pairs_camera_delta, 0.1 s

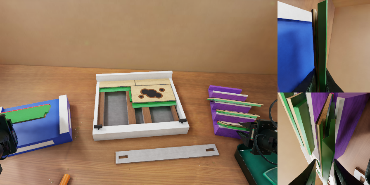R 346 120 624, -24 -14 96, -12 99 12, 29. L -372 86 519, -38 -26 89, -10 -94 -32, 12. Camera 590, 3 -72 -69

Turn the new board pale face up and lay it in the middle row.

R: position x=-3 y=+6 z=-20 rotation rx=-0.9 ry=-0.5 rz=+0.3 grip=+1 | L: position x=+2 y=+10 z=+1 rotation rx=-0.1 ry=-0.2 rz=+0.2 grip=-12
